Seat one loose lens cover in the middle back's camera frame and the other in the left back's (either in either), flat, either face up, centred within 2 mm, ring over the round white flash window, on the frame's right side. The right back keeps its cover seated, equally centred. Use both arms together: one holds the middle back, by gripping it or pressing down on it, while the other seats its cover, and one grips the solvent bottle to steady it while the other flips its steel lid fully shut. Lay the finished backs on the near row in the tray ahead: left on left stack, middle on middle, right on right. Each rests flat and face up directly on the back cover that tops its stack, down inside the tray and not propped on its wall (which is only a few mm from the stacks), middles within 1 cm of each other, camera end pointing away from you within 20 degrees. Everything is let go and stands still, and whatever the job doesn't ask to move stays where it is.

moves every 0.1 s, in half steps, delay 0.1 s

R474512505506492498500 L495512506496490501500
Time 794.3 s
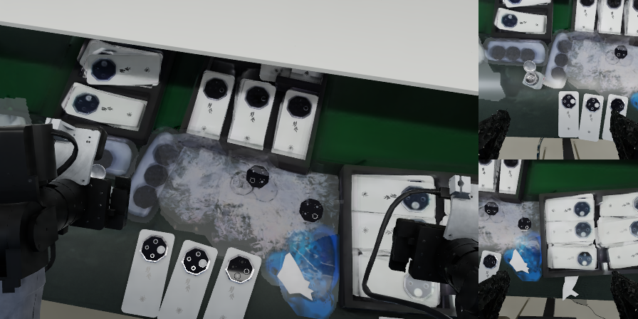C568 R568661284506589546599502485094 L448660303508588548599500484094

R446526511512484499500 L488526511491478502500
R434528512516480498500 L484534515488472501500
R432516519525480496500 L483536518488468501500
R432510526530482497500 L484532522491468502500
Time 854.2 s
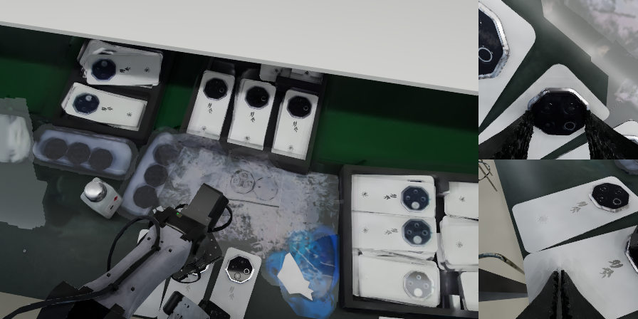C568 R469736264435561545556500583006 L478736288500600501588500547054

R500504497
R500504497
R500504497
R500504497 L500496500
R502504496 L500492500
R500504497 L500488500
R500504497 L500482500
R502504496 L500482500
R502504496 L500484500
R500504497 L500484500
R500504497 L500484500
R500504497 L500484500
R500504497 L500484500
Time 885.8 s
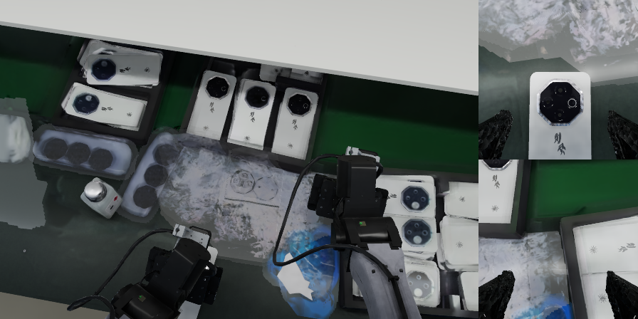C568 R551711317514583554597500476085 L477729286514588546595501470090

hold
hold
hold
hold
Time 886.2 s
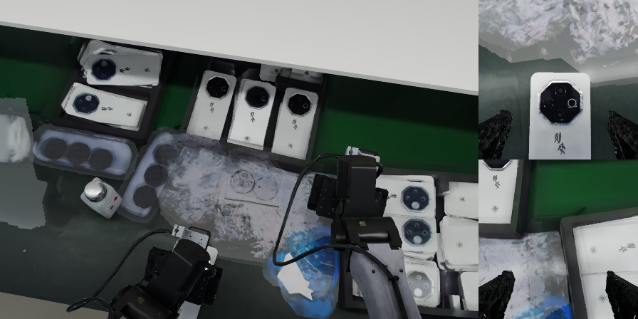C568 R551711318514583554597500476085 L477728286514587547595501470090

hold
L501514502
L502526503
L502532503
L504526505
L504520505
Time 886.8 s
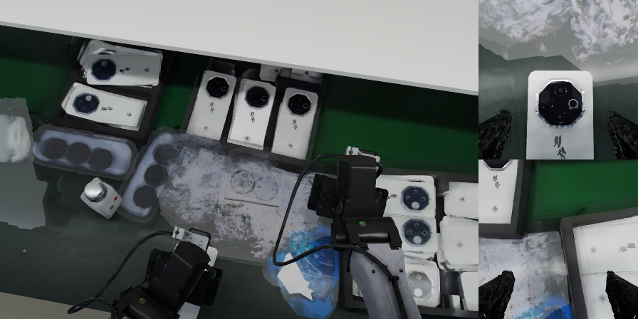C568 R551711318514583554597500476085 L477731286514587547595500470090

L505518506
L502524503
L501522502
L501518502
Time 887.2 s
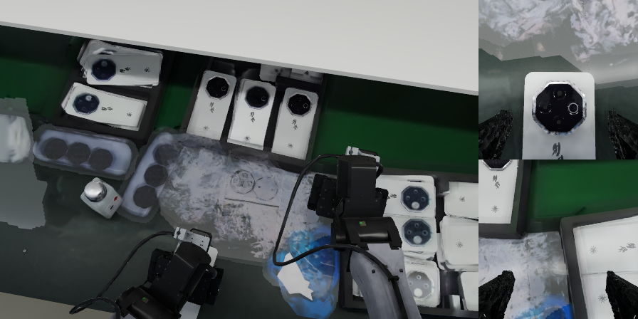C568 R551711318514583554597500476085 L478734286515587547595500470090

L501516502
L500518500
L499520498
L499516498
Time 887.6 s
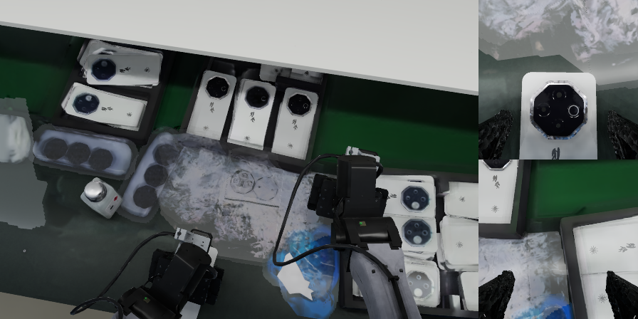C568 R551711318514583554597500476085 L478735287515587548595500470090

L500512500
L500510500
L499510498
L498510497
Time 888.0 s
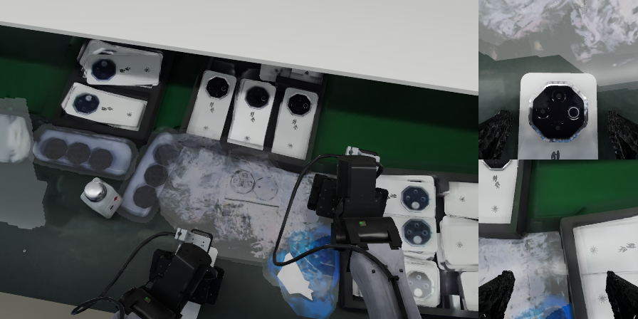C568 R551711318514583554597500476085 L478736287515586548595500470090

L498510497
L498508497
L499506498
hold
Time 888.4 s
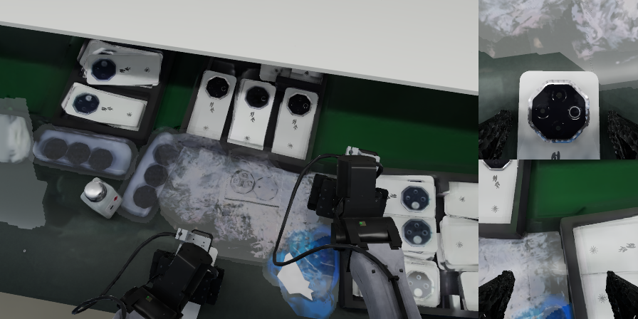C568 R551711318514583554597500476085 L478737287515587547595500470090

hold
L498502497
L499502496500500500495
L499502496500500500495
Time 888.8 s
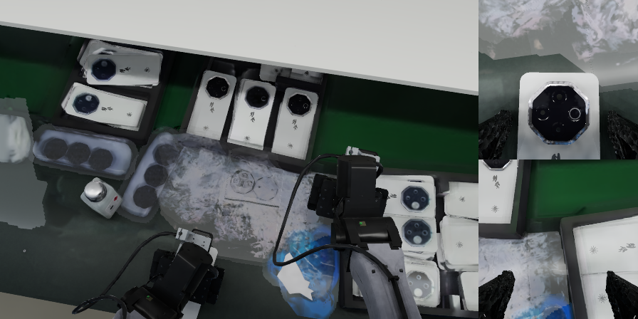C568 R551711318514583554597500476085 L478737287514587548595501470089

L499502496499500498494
L498502497497500500494
L498502497497500500494
L498502497497500500494
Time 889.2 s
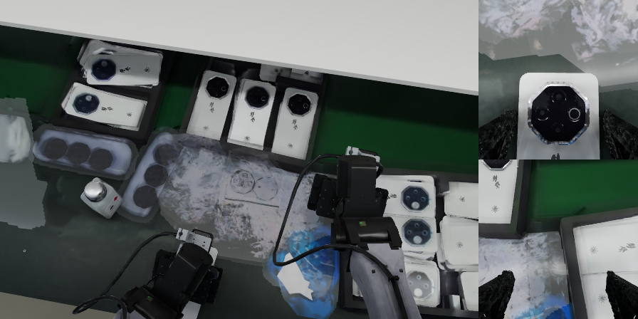C568 R551711318514583554597500476085 L478737287515587548595501470081

L499502496497502500494
L499502496497502500494
L499502496498502501494
L499502496498500501495
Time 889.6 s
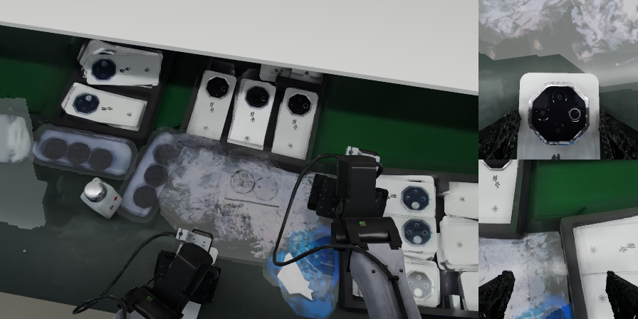C568 R551711318514583554597500476085 L478737287515587548595501470074

L499502496498500501495
L498502497498500501507
L498502497
L498502497
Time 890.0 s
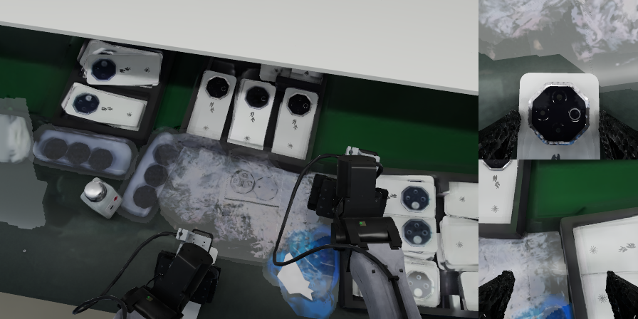C568 R551711318514583555597500476085 L478737287515587548595501470074

L499502496
L498502497
L498502497
L498502497
L498502497
L498502497
hold
L500472503500500500490
L500442507
L508404524
L521374549505500496490
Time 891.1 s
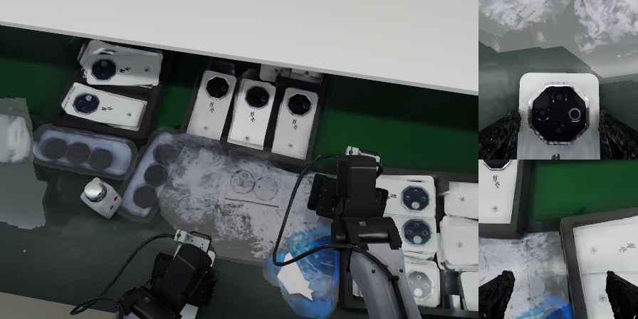C568 R551711318514583554597500476085 L477734285513588545595502470074

L532390576509500496490
L532422583509500496490
L532458583
L537474590507500500490
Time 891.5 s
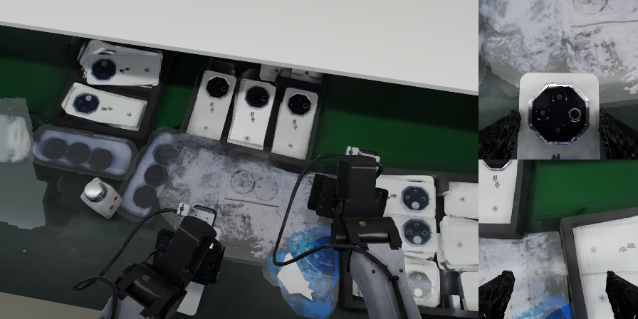C568 R551711318514583555597500476085 L480721295513588547596501471074

L547468603514500495490
L551466612518500494490
L555462624523500490490
L558460631526500488490
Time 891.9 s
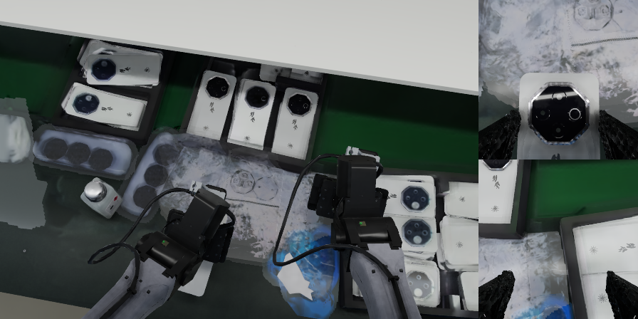C568 R551711318514583555597500476085 L484722304510590542596503472074

L556460633526500488490
L556460633527498490490
L556460633527498490490
L555462631527498490490
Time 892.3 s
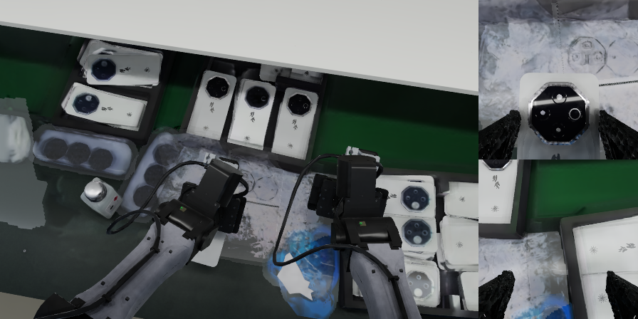C568 R551711318514583555597500476085 L490721317510589545596503472074

L554464632526498491490
L551466632527498492490
L548466629527498492490
L544468622525496494490
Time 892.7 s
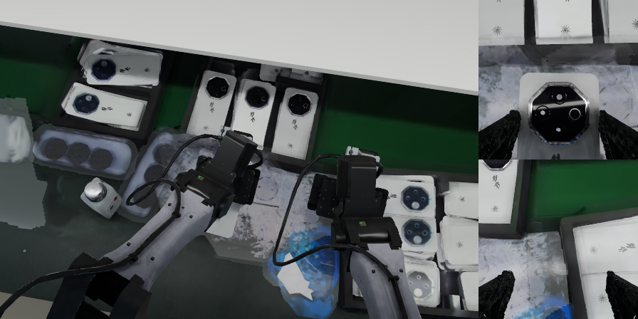C568 R551711318514583555597500476085 L497721331511587548596502473074

L539468616525496494490
L533468605524496495490
L521472582520496497490
L515476574519496498490
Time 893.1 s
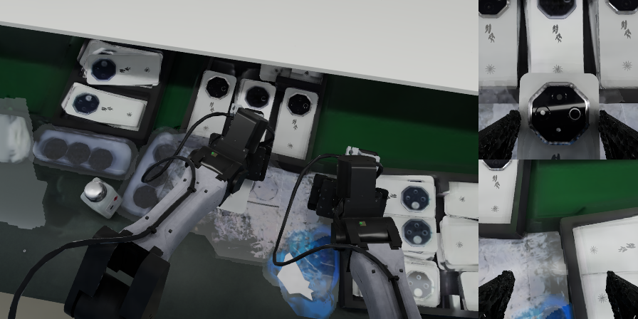C568 R551711318514583555597500476085 L503720343513585552596501474074

L513478568517496500490
L513482568517496500490
L509484563514496499490
L506484555513496500490
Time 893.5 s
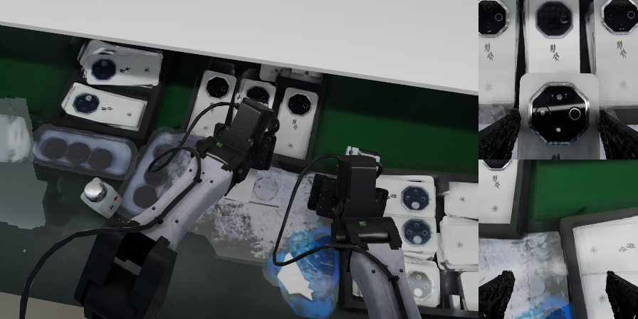C568 R551711318514583555597500476085 L505719348513583554597501474074

L505484554513496500490
L507484552513496500490
L507486550514498499490
L504486549513496500490
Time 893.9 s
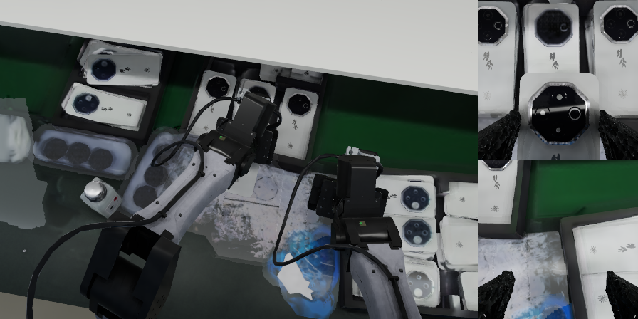C568 R551711318514583555597500476085 L506719350513583554597501474074

L503486548513496500490
L505484546514496499490
L501484542514496499490
L500486540513496500490
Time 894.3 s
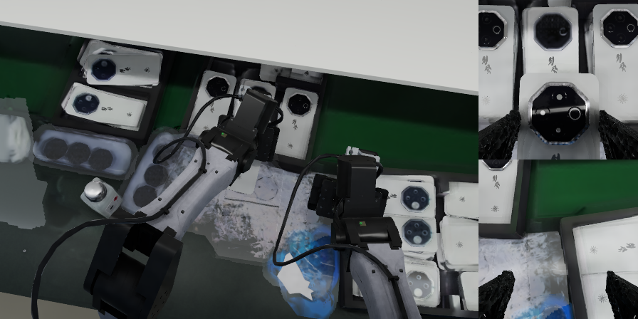C568 R551711318514583555597500476085 L507719352513583554597501474074

L500486540513496500490
L500486540514496499490
L500488533513498500490
L502486526512500499490
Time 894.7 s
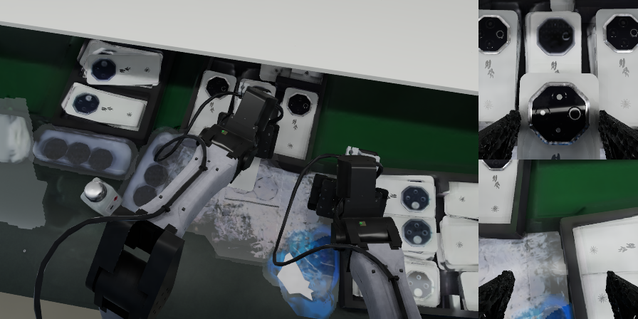C568 R551711318514583555597500476085 L506719354512583555597502475074

L508486521510500497490
L509488516508500497490
L506492508
L504498502
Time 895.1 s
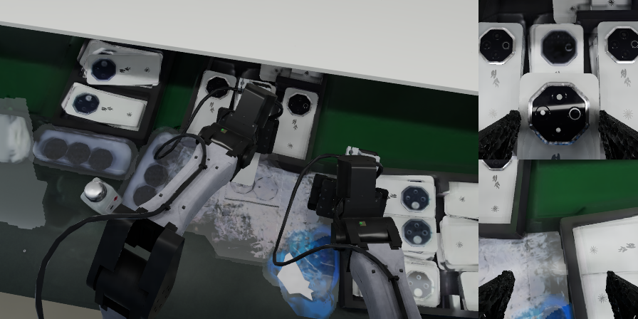C568 R551711318514583555597500476085 L506717357512580559597503476074

hold
hold
L500502497
L500502497
L500502497
hold
L500502497
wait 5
L500502497
hold
L508506524
L513508550
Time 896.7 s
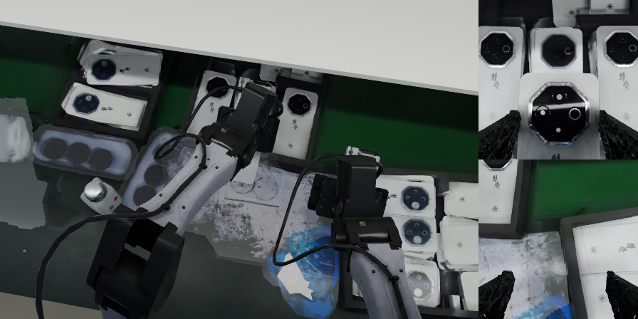C568 R551711318514583555597500476085 L507717357512579559597503476074

L518512574
L510516577
L501516554494502502490
L498520541491502502490
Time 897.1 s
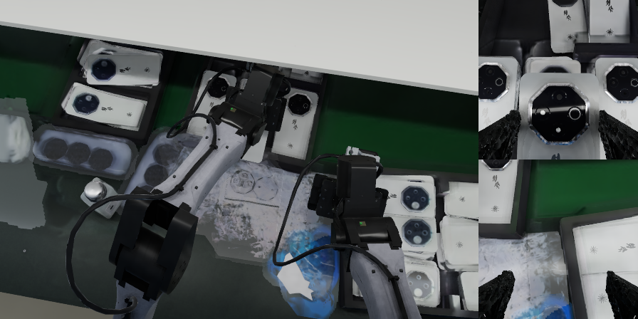C568 R551711318514583555597500476085 L511717371512577562597503477074

L500522530490502503490
L506520528491502502490
L502532516491504502490
L497538502490504503490
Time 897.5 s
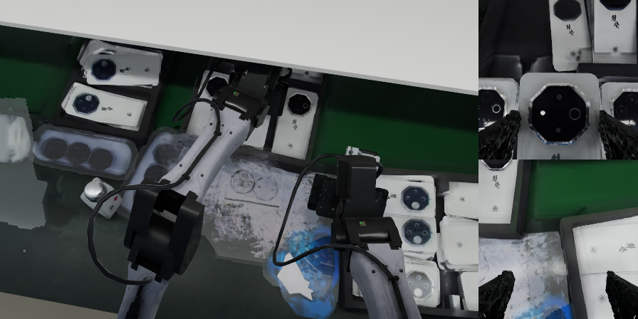C568 R551711318514583555597500476085 L512718379512577563597503477074

L494538499490502503490
L494534499491502502490
L496526498
L495520496
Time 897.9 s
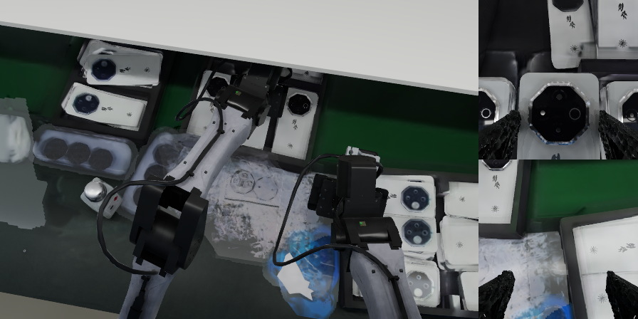C568 R551711318514583555597500476085 L512723379511579561597504477074

L495520496
L495524496
L495528496
L495532496
L495532496
L495530496
L496526498
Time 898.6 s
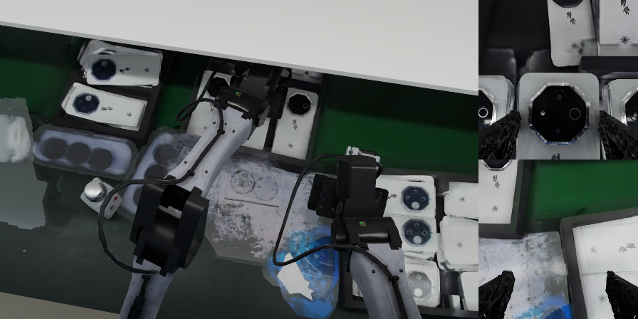C568 R551711318514583555597500476085 L512724379511579560597504477074

L496524498
L496520498
L499512498
hold
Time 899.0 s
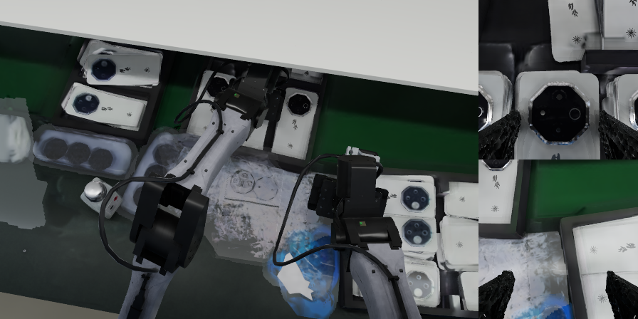C568 R551711318514583555597500476085 L511727379512580559597503476074

hold
hold
hold
hold
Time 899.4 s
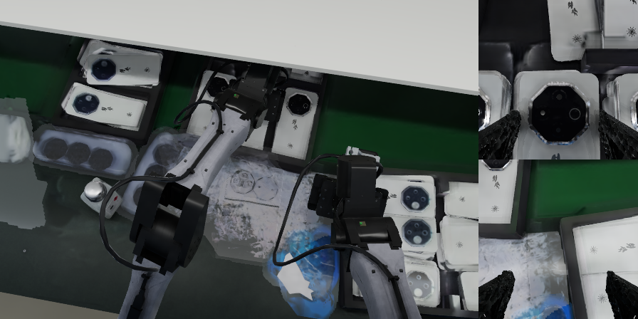C568 R551711318514583555597500476085 L511728379512580559597503476074

L500498500500500500514
L500498500500500500513
L500498500500500500509
hold
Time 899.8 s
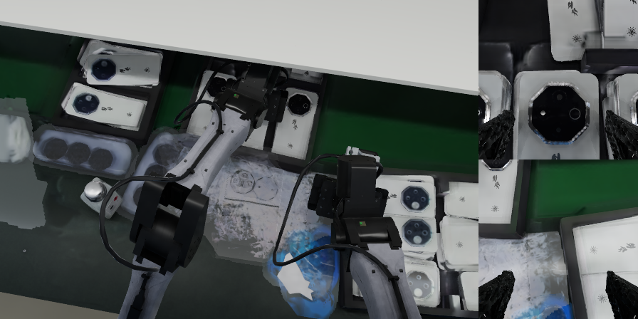C568 R551711318514583555597500476085 L511728379512580559597503476085

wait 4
L500492500
L500484500
L500480500
L500474500
L496450485
L493426470
L484424442500500500500
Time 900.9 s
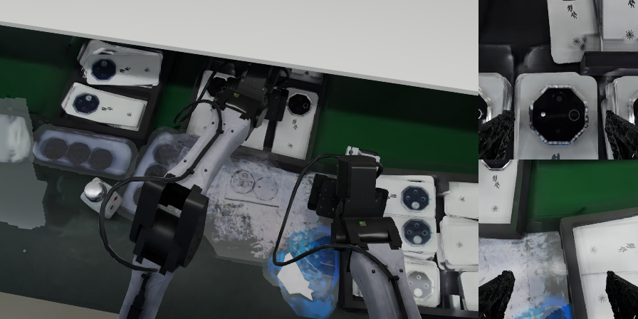C568 R551711318514583555597500476085 L511727379512580559597503476085

L479418418
L477408412509500496500
L495404454517500490500
L505412456520500487500
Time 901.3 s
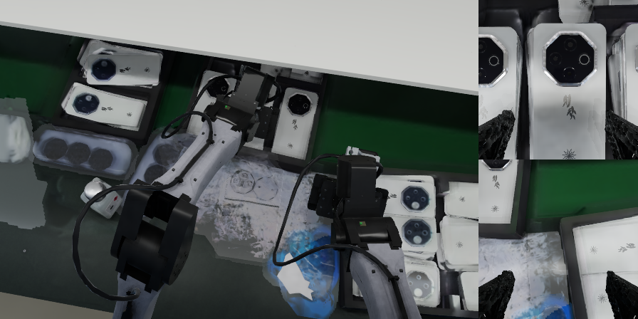C568 R551711318514583555597500476085 L505725365510584553597504475085

L503426448519500488500
L497438425513500490500
L504432452516498491500
L506426465519496488500
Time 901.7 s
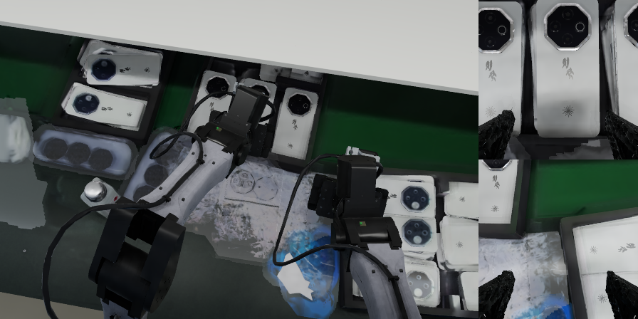C568 R551711318514583555597500476085 L503723355511584554596504474085

L504430469519496488500
L497440460514496492500
L498440467514496492500
L499440476514496492500
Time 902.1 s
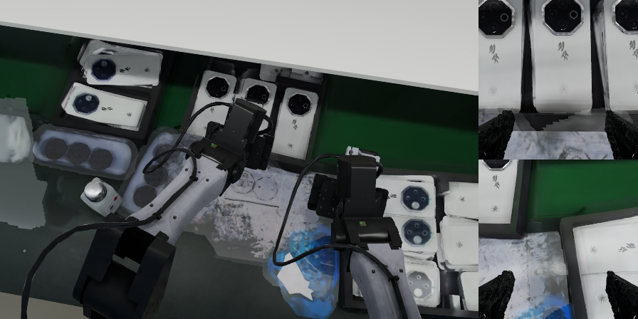C568 R551711318514583555597500476085 L502721348513582555596502473085

L499444478514496492500
L501446482512496493500
L501448482512496493500
L502448483512496493500
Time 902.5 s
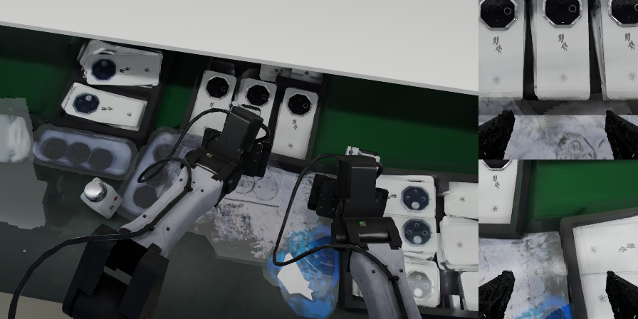C568 R551711318514583555597500476085 L501719345514582556596502473085

L502450486512494493500
L502450489512494493500
L502450489514494495500
L500452490512496496500
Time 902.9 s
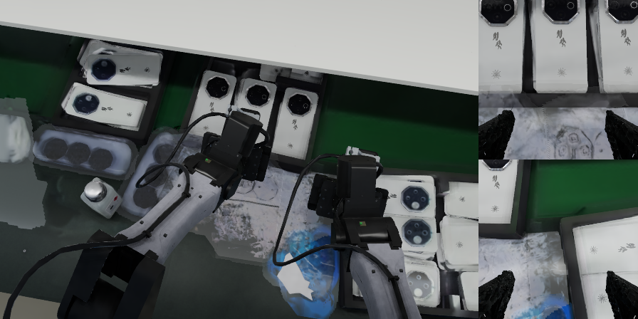C568 R551711318514583555597500476085 L501719342515581556596501473085

L501452494512496496500
L502452499512496496500
L502454499512494496500
L502454499512494496500
L502454499512496496500
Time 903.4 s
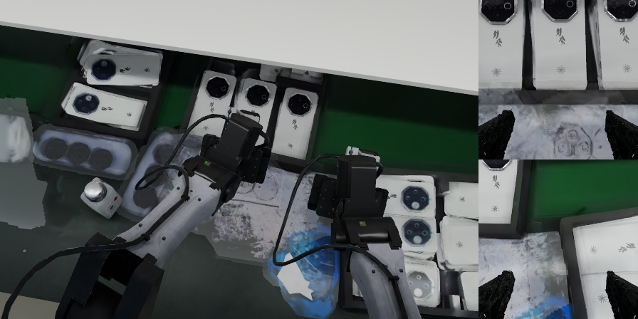C568 R551711318514583555597500476085 L501719342515581557596501474085

L503458500509496496500
L500472503508496497500
L498490501
hold
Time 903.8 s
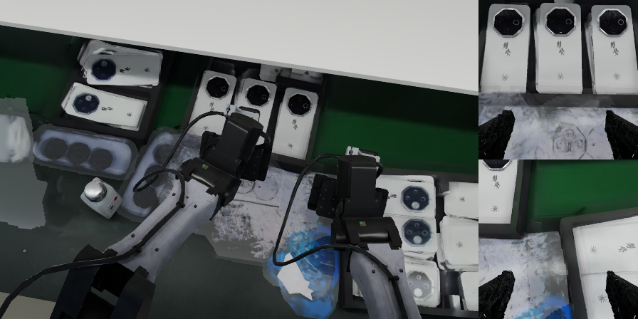C568 R551711318514583555597500476085 L501713342515578561597500475085

L499504498
L500504497
L500504500
hold
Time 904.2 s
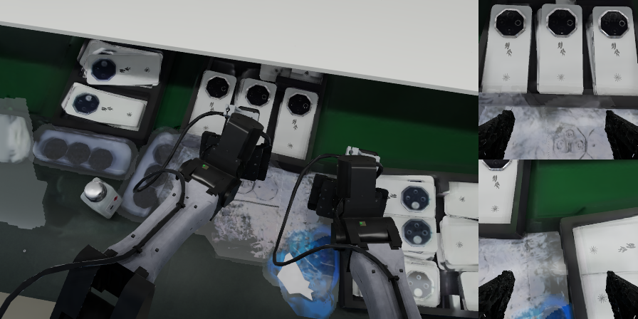C568 R551711318514583555597500476085 L501713342515578561597501476085

hold
hold
hold
hold
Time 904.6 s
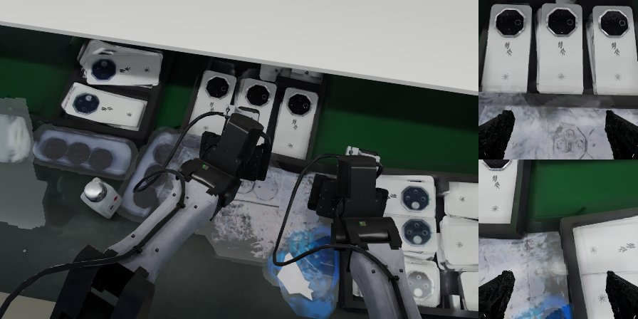C568 R551711318514583555597500476085 L501713342515578561597501476085

hold
hold
hold
hold
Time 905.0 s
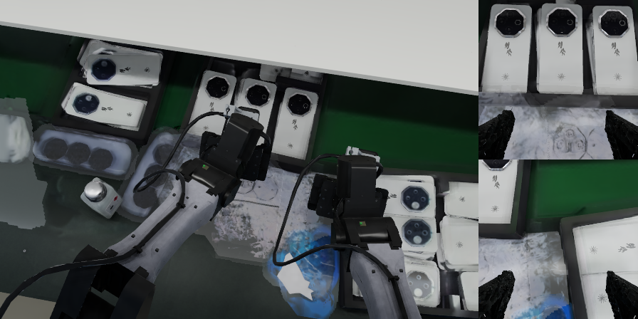C568 R551711318514583555597500476085 L501713342515578561597501476085

hold
hold
hold
hold
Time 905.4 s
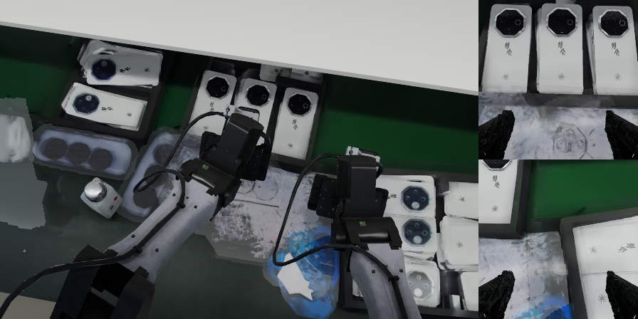C568 R551711318514583555597500476085 L501713342515578561597501476085

done
